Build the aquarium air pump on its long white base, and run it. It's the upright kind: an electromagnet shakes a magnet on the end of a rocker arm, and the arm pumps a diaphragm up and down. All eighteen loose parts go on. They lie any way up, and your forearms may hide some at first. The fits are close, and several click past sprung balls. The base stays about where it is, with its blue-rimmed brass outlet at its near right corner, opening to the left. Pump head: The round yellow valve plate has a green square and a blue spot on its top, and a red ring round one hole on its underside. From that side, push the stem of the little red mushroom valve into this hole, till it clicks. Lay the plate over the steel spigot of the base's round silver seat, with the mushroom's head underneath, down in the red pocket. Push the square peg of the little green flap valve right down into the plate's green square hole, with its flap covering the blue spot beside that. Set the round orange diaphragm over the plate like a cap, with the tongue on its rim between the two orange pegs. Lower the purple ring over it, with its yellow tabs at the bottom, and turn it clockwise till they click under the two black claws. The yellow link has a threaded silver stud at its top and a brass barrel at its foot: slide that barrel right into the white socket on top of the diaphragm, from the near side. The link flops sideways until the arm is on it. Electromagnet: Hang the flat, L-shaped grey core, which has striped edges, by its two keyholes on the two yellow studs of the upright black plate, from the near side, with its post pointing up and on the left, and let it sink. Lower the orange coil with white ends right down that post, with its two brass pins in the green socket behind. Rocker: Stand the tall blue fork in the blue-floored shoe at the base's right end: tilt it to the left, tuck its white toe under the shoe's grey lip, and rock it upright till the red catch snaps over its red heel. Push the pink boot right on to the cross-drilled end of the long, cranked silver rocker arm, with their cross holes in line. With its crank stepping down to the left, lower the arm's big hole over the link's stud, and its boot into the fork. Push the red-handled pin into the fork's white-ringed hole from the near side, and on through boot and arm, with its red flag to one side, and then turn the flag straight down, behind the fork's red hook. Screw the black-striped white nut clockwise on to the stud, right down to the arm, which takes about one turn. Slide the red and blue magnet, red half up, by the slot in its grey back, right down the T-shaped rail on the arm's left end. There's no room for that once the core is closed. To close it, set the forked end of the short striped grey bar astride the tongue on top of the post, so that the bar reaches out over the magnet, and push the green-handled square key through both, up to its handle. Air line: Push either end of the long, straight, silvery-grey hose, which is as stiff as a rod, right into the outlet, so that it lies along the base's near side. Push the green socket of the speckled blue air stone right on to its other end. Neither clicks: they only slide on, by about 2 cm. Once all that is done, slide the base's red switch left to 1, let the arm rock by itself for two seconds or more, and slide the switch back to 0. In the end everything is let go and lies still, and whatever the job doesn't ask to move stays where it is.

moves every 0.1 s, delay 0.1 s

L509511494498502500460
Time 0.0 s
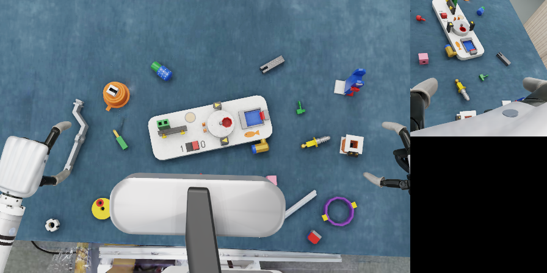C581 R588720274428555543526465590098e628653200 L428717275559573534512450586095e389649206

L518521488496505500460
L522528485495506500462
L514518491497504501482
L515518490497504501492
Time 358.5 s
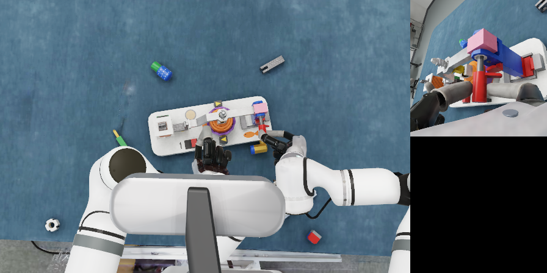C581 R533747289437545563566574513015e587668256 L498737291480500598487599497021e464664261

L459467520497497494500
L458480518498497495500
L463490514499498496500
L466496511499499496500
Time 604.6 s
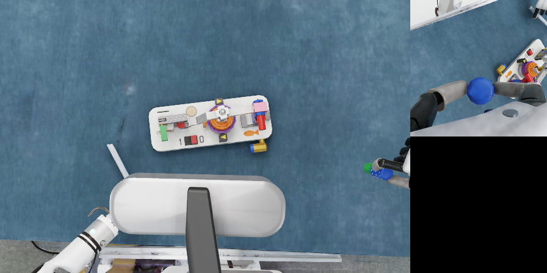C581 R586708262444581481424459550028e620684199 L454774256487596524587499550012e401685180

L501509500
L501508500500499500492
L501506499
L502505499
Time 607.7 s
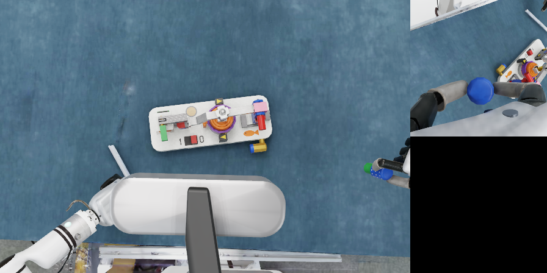C581 R586708262444581481424459550028e620684199 L446766252494600504586504551025e391668190

L491500498496500498500
L493500498497500499500
L497500499
hold
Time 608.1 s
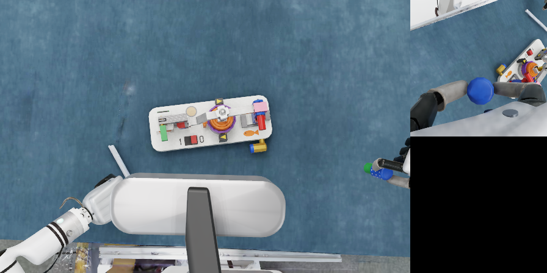C581 R586708262444581481424459550028e620684199 L444766252496600499586504550025e390665194

hold
hold
L509505510
L516509519
L515507517
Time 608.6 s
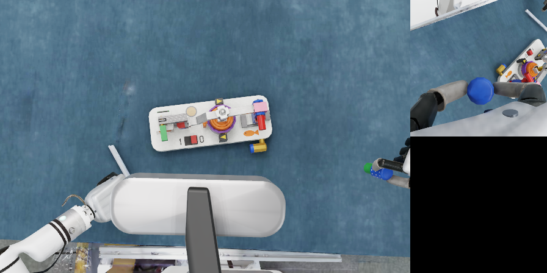C581 R586708262444581481424459550028e620684199 L447768255496600498587505550025e391667196

L510509514
L509511513
L509510513
L505505508
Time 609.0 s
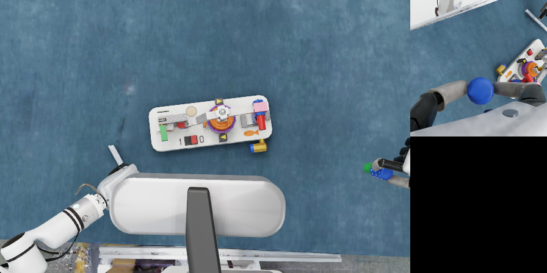C581 R586708262444581481424459550028e620684199 L451771259496600498587505550025e392672200

L501507504
L500509501
L500509500
L501508500
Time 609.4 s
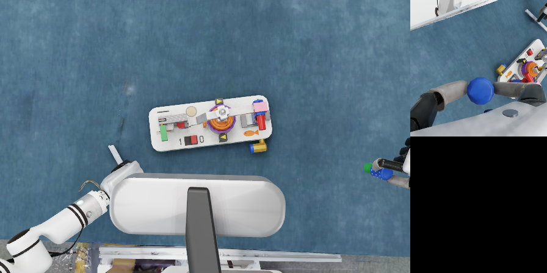C581 R586708262444581481424459550028e620684199 L451774260496600498586505550025e393675201

L501507500
L501506500
L500507500
L500506500
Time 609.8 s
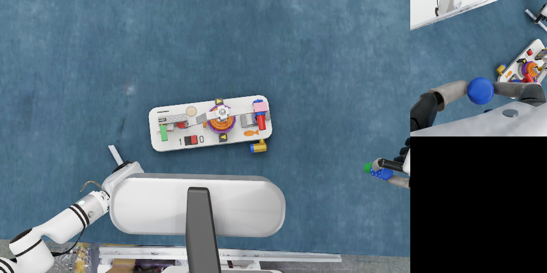C581 R586708262444581481424459550028e620684199 L451776260496600498586505550026e394677201

L501503500
hold
hold
hold
L500502500500500500491
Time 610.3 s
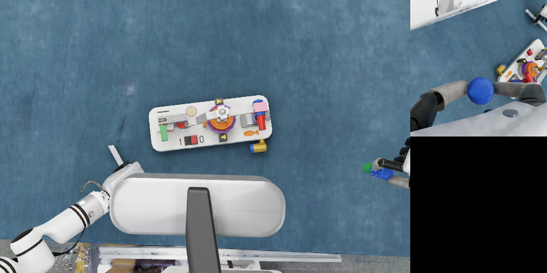C581 R586708262444581481424459550028e620684199 L452778260496600498586505550026e394678202

L500504500500500500491
L500503500
hold
hold
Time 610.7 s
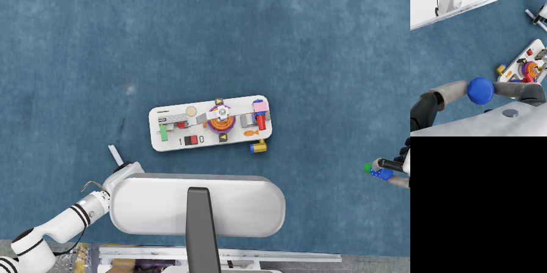C581 R586708262444581481424459550028e620684199 L452778260496600498586504550022e394679202

hold
L500501500500500501480
L500501500500500501480
L500499500500500500491
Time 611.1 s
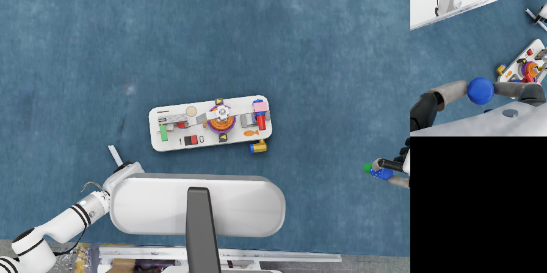C581 R586708262444581481424459550028e620684199 L451779260495600498586505550013e394679202

L500499500500500500491
L500499500500500500491
hold
hold
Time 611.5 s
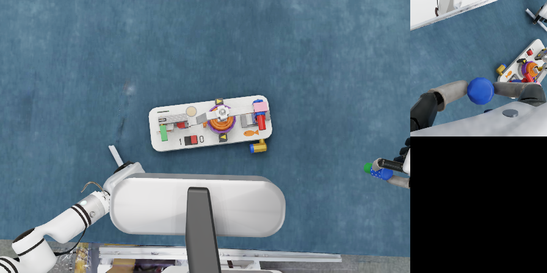C581 R586708262444581481424459550028e620684199 L452779260495600498586505550013e394679202

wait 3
R487498505493501501490 L501485501499499499491
R474496509487501501490 L502470501
R476498510490500501490 L502471502499499500491
R475498510490500501490 L505479501495496499491
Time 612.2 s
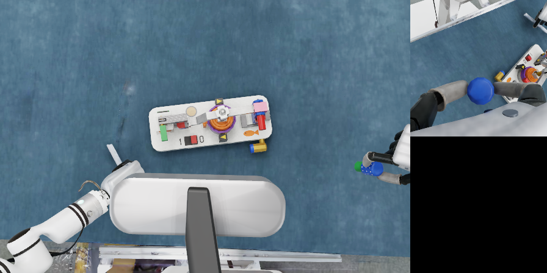C581 R580707264442577473425463555028e620684199 L452772261496600497586505551013e392674202

R470497512486501501490 L509482502490493497491
R476497510491500500490 L509486503493495498491
R477498510491501500490 L510487503492495498491
R471497511486501501490 L513486502488492497491
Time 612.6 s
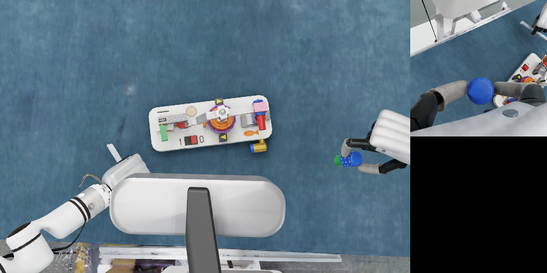C581 R569706269440569460427473563028e619684204 L456765261500599483581510558013e391668205

R476497509490500500490 L511488504492495498491
R477497510491500500490 L511489503491494497491
R472497512487501501490 L512487503487492496491
R477497509490500501490 L511487504491495498491
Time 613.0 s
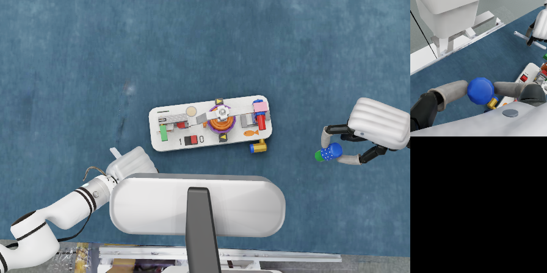C581 R557704274437559449428482567028e619683209 L461759262508594468575516564013e391665211

R477498509490501500490 L510488504491494498492
R471497511486501501490 L513487503488491497492
R476497509491500500490 L511488504492495498492
R478498510490500500490 L511488503491495497492
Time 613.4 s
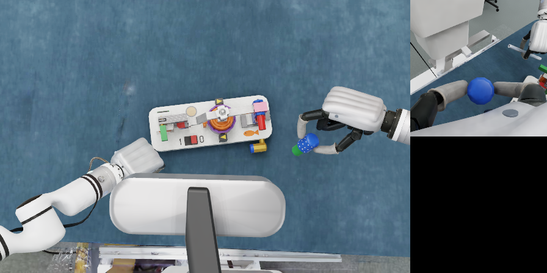C581 R549703277436549441429491570028e618681216 L465755263513590457570522568013e392661218

R472497512487501501490 L513486503487492496492
R477497509490501501490 L509490503491494498492
R478498510490501500490 L508490503491494499492
R472497513486501501490 L512487503487492497492
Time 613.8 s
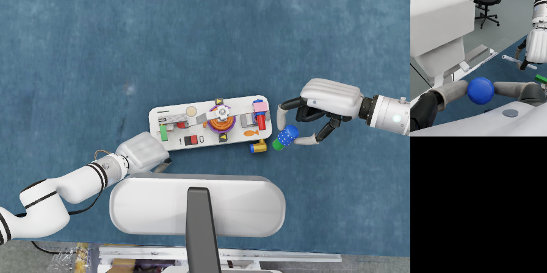C581 R539701281434538435430501571028e616679224 L470750263522582446564529571013e395655226

R477497510490500501490 L510489504491494497492
R478498509490501501490 L509490504491493498492
R471497511486502501490 L512487502487491497492
R476498509490500501490 L510489504491494498492
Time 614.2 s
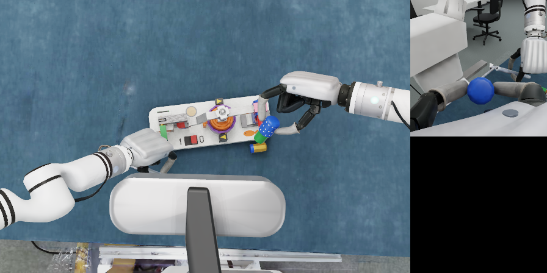C581 R527699286432522430431514571028e611677234 L476744264532569435557540571013e400647235

R477498510490500501490 L509489505490493497492
R471497512486501502490 L512487503487492496492
R475496508490500501490 L513487503489492496492
R490499503496500500490 L512488504490493497492
